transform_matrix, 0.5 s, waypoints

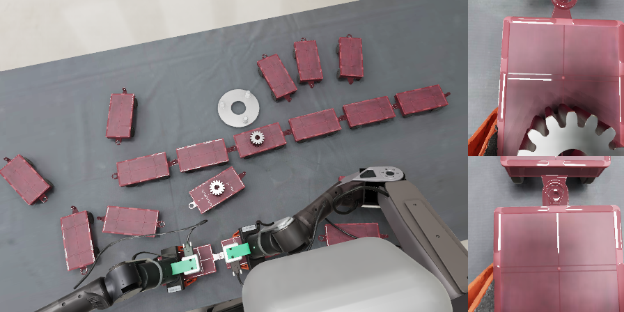R 202 66 39, 0 50 -87, 100 -2 -1, 75. L 204 214 26, -2 -49 -87, -100 2 1, 75. Camera 214 82 923, 28 -8 -96, -26 -97 0
right matrix: 0.017 1.000 0.004 0.202 0.866 -0.017 0.500 0.066 0.500 -0.005 -0.866 0.039; gripper: 0.075
left matrix: -0.010 -1.000 -0.020 0.204 -0.869 0.019 -0.494 0.214 0.494 0.012 -0.869 0.026; gripper: 0.075

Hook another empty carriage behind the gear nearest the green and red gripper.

right matrix: 0.021 1.000 -0.001 0.202 0.864 -0.018 0.504 0.065 0.503 -0.011 -0.864 0.031; gripper: 0.065
left matrix: -0.011 -1.000 -0.019 0.204 -0.869 0.019 -0.494 0.215 0.494 0.011 -0.869 0.026; gripper: 0.065
